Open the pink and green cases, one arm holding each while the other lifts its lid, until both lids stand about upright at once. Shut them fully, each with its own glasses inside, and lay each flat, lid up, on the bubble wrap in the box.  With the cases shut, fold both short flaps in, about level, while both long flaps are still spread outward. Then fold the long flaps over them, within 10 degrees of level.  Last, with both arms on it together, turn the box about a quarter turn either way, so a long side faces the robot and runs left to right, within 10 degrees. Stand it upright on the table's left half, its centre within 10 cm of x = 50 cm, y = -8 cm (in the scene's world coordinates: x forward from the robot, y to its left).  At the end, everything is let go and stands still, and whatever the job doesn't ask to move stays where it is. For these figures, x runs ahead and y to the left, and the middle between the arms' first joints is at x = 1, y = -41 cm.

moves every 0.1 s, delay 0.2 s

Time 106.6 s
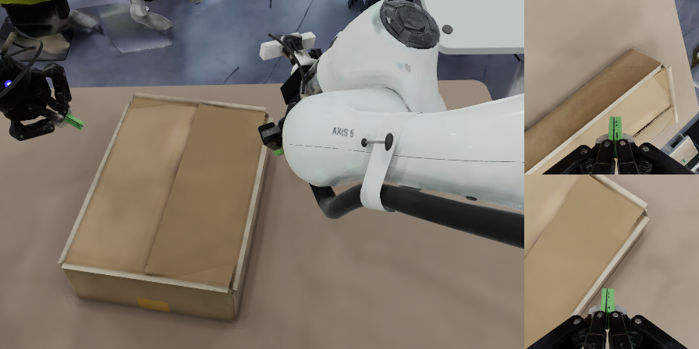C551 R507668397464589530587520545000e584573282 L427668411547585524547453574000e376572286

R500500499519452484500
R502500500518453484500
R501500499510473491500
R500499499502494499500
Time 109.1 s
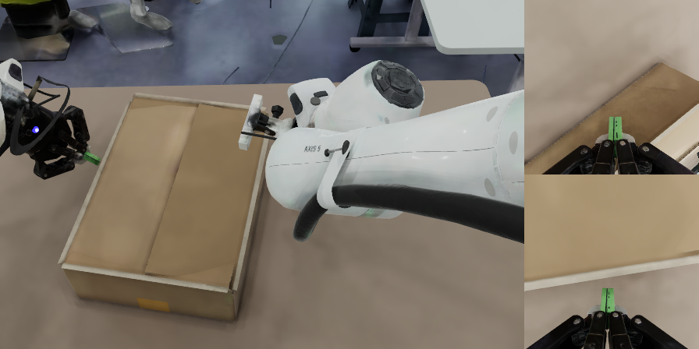C551 R506690398463589529531482593000e575574292 L430690410546585525545453576000e383575296

R494502502 L505501500
R493500502 L505499499
R491500502 L508500498
R492501503 L508500498
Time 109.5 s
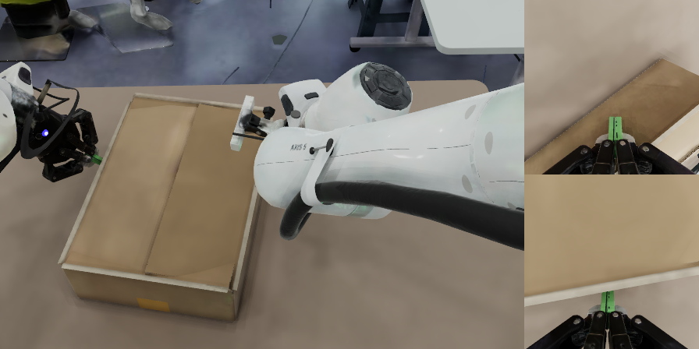C551 R504691399463588529531482594000e572575294 L433691410546585525545453576000e384575297

R492501502 L507500499
R492499502 L507500498
R492499502 L507500498
R492499501 L507500497
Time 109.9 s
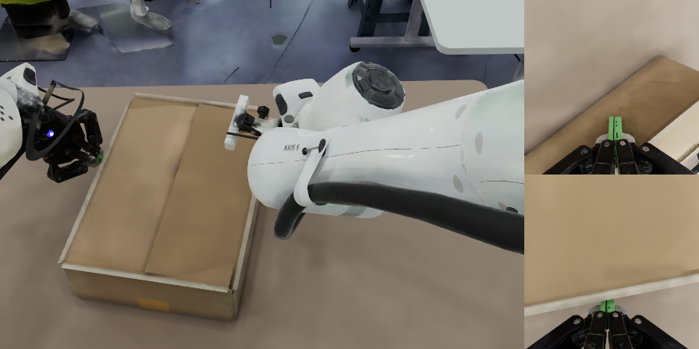C551 R502691399464589529531482593000e571575295 L434691410546585526544453576000e384575297

R493499501 L507500497
R493499501 L507500497
R493499501 L507500497
R493499501 L507500497
R493499501 L507500497
R493499501 L507500497
R493499501 L507500497
R493499501 L507500497
R493499501 L507500497
R493499501 L507500497
R493499501 L507500497
R492492501 L508493497
R491485501 L508486497
R487482497499503501500 L505482501500504499500
R483483493497506502500 L503483503500508499500
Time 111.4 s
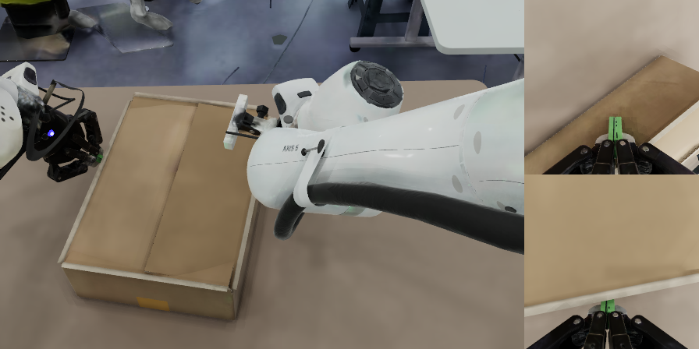C551 R502691400464589529531482593000e571575294 L434691411545585526544453576000e384575297

R475492487495510502500 L498492510499513499500
R470496485493514502500 L496497515499516499500
R467497485493515503500 L496499517498518498500
R467497486494515503500 L497497517499518499500
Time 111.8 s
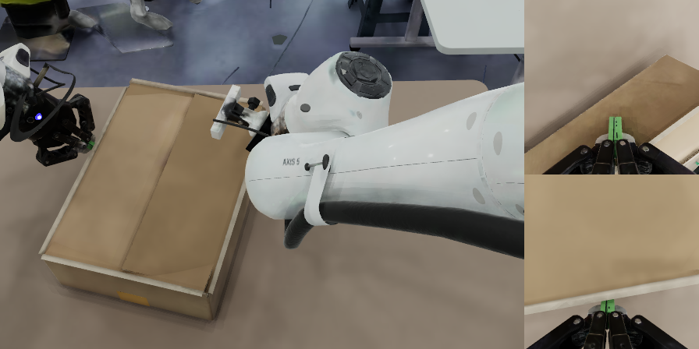C551 R497687395466590527542489590000e573574292 L431686414548585520554453570000e383575298

R468497488494516503500 L498496514499518499500
R466497487494516504500 L498497513499517499500
R465497488495515505500 L498498511499517498500
R465498489496515505500 L499497510499518498500
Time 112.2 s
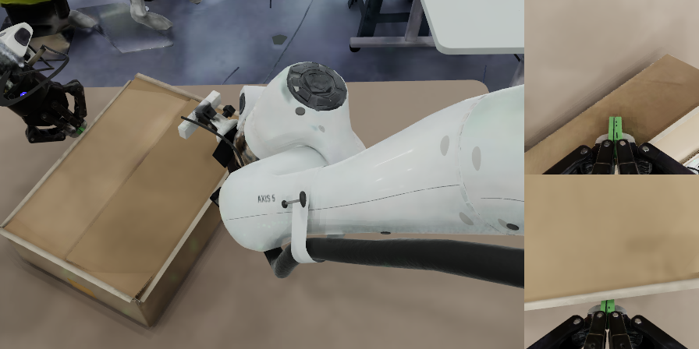C551 R485687388468591525562500578000e571575292 L426687422551586507570454554000e385580309

R464498490496516505500 L499497509499518499500
R463497490496516505500 L499497508499518499500
R463497492496515506500 L500497507499517499500
R463497492496515506500 L499497505498517499500
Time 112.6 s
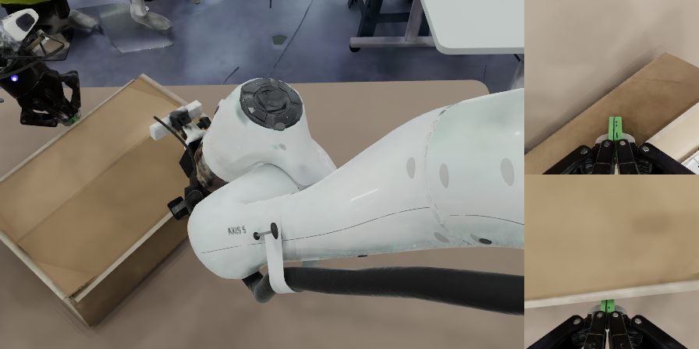C551 R473687380467591524578512561000e566575292 L422687427552586494581453534000e386585319

R476498499498509504500 L502497501498511499500
R475498499499509504500 L502497500498510499500
R471498498498514505500 L500497499500514499500
R472497497500509504500 L501496498498511499500
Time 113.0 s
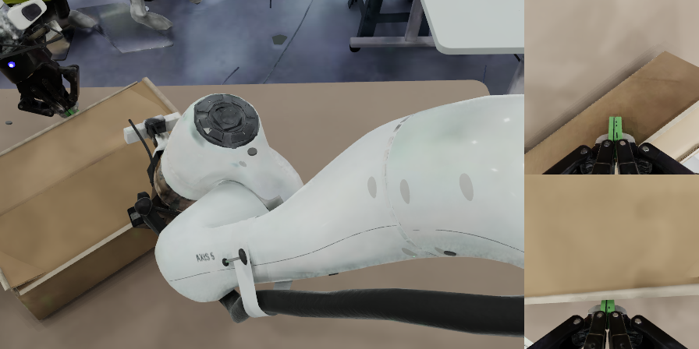C551 R461687375466591524587520546000e561577293 L420687430549585484587453518000e386592327

R471498500500509504500 L502497499498511499500
R473498502499513506500 L501498498499514500500
R473497500500510505500 L501496497498511500500
R471498501500510505500 L502497496498511499500
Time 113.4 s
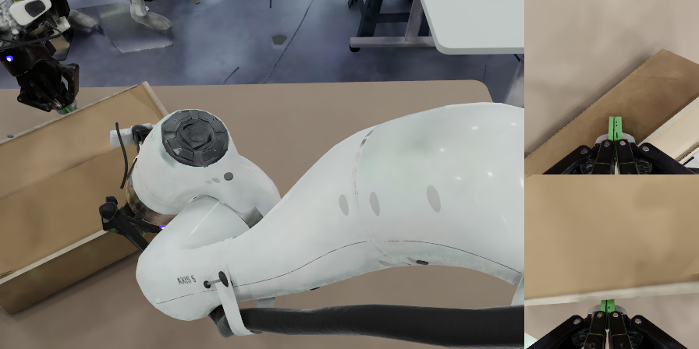C551 R451687371465590526591527530000e557578293 L418687431546586476588453502000e386596332

R472497504499513506500 L499497495499514499500
R472496503500509505500 L500497494498511499500
R471499504501510505500 L501497493498511499500
R471499506501513506500 L499497493499514499500
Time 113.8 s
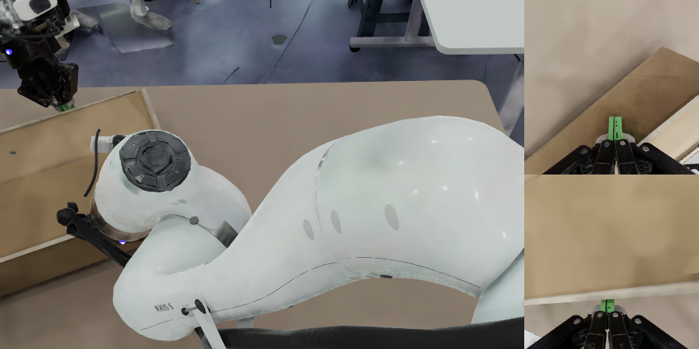C551 R439687367462588529593535515000e551580293 L417687432541586469588453488000e386601337

R472497505502510505500 L499496491497512500500
R473498508501509504500 L501499492497508500500
R478497510501511504500 L501502493498506500500
R476497507501510504500 L500502490497506500500
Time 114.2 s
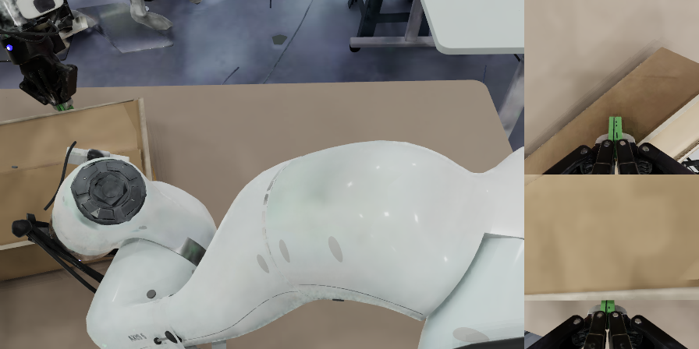C551 R428687364461586533591541501000e543583292 L416687432536586463585453475000e386606340

R483498509502507503500 L501500491498504499500
R490501512502505502500 L501501494
R492501511502505502500 L501501493
R490503509501505502500 L503501491
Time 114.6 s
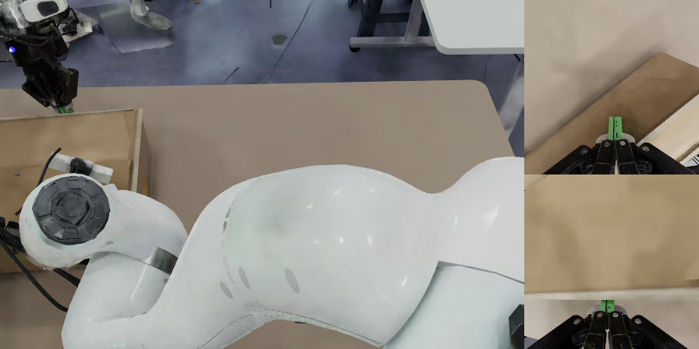C551 R420687363460584537588546491000e537587290 L415689432534586461583454470000e386608342

R492502510501504501500 L503500492
R496500510502503501500 L503499493
R499502510 L502500493
R501505510e497503506 L502502492
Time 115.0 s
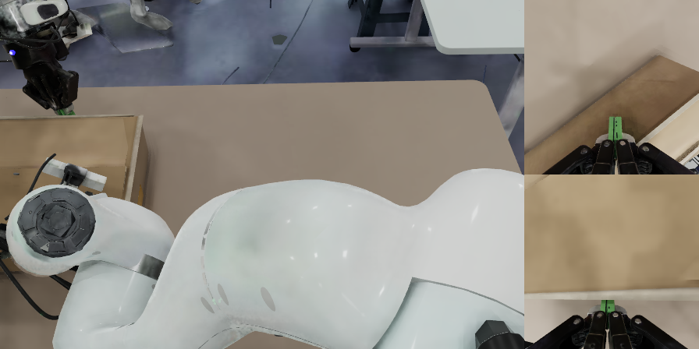C551 R416689363460583539587548487000e534589289 L415690431534586461583453470000e386608342

R501505510e498503507 L502502493
R502503511 L502502493
R502504510 L502501493
R502504510 L502501493
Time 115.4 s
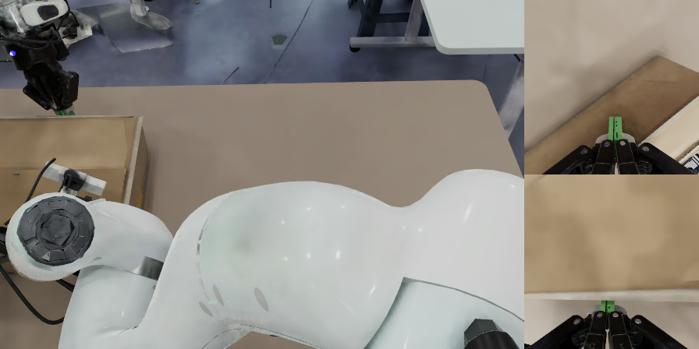C551 R415690363460582540586549487000e533589290 L415690431534586461583453470000e386608342

R502503510 L502501493
R503503510 L502501493
R503503510 L502501493
R503503510 L502501493
R503503510 L502501493
R503503510 L502501493
R503503510 L502501493
R503503510 L502501493
R503503510 L502501493
R503503510 L502501493
R503503510 L502501493
R503503510 L502501493
R508501500 L502500504501501503500
R512500490 L502499514505501505500
R520485483 L502483517508501508500
R522470479 L501466512510500508500
R527462485500500499514 L499454502510500508514
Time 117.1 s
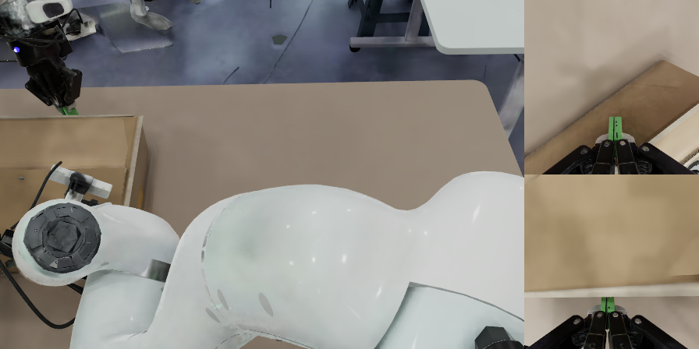C551 R418690361460582541586549486000e536587288 L415690435529589464585459468000e388608341

R528465485500500499511 L498454498510500507507
R528469483500500500540 L496462488509500507540
R531469482500501500536 L494464480508500506534
R533469483500501499540 L493464472508500505540
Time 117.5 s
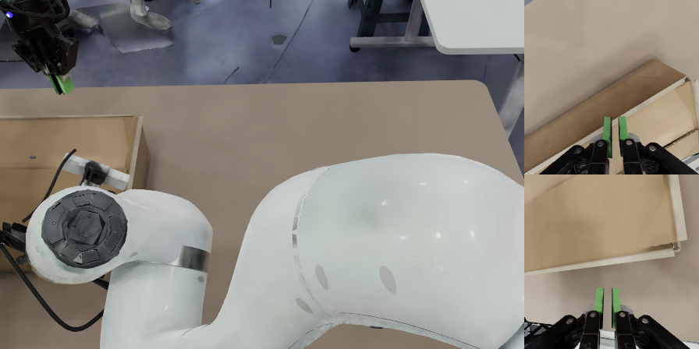C551 R428675354460582540586549487012e552579286 L415672436519595477589474463010e390598333

R532469483500500499540 L491463472508500505540
R518483490500500499540 L495481483504500503540
R506496497501501500540 L500497494501500501540
R497504502501501500537 L501507504500500500540
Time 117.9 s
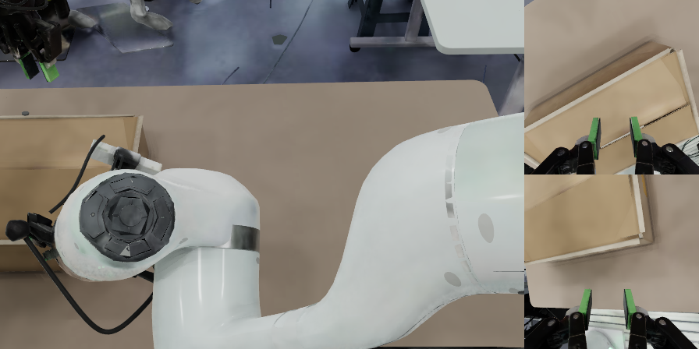C551 R441662347460582540586549486044e571574288 L412656427511599487590484460042e389585318

R497501502501500500529 L502502503500500500531
R500498503500500500520 L501496499500500500522
R500499502500500500511 L500498499500500500513
hold
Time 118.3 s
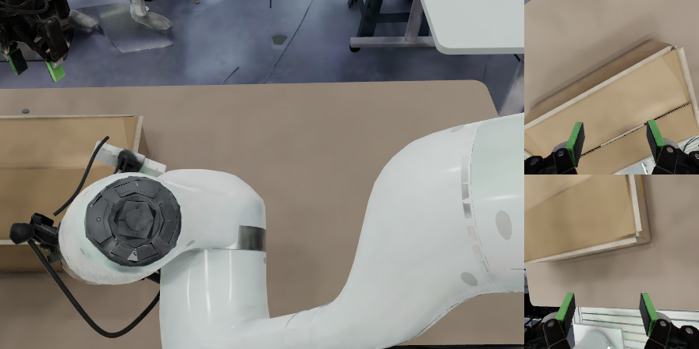C551 R441662347460582540586549486085e573574288 L412657426510599487591485461082e389585317

hold
hold
hold
hold
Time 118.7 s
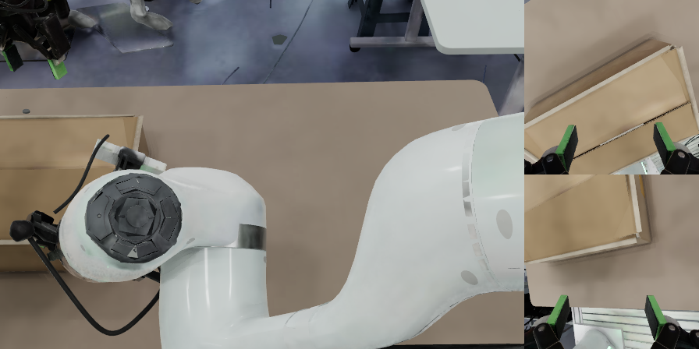C551 R441662347460582540586549486087e573574288 L412657426510599487591485460087e389584317

hold
hold
hold
hold
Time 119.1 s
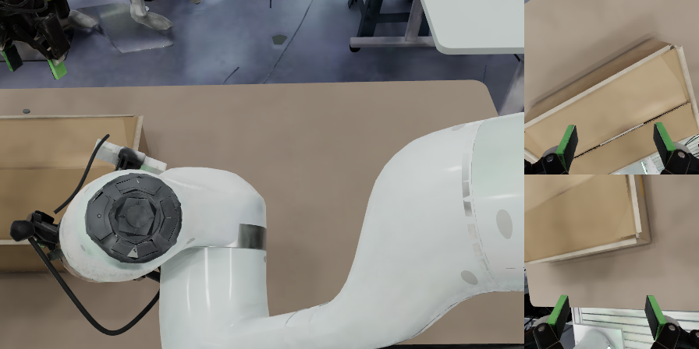C551 R441662347460582540586549486087e573574288 L412657426510599487591485460087e388584317

hold
hold
hold
hold
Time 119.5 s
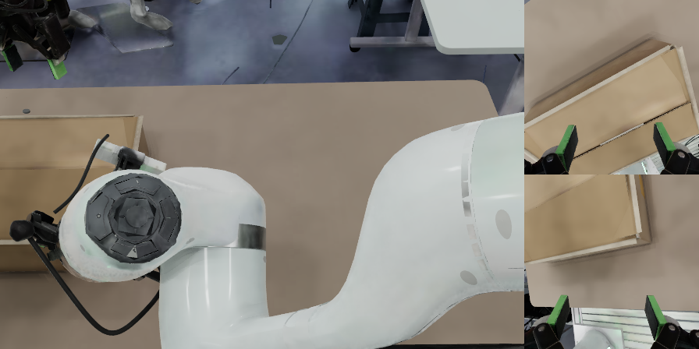C551 R441662348460582540586549486087e573574288 L412657426510599487591485460087e388584317

hold
hold
hold
hold
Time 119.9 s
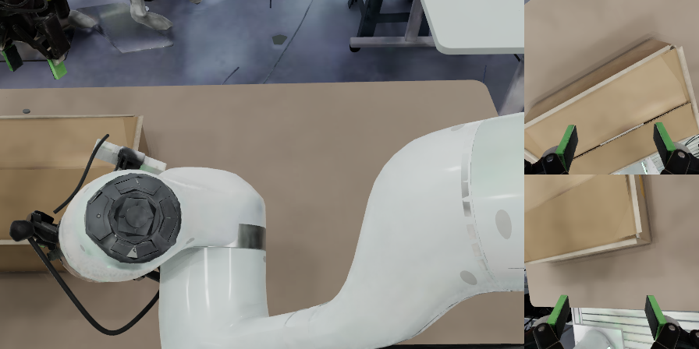C551 R441662348460582540586549486087e573574288 L412657426510599487591485460087e388584317

done
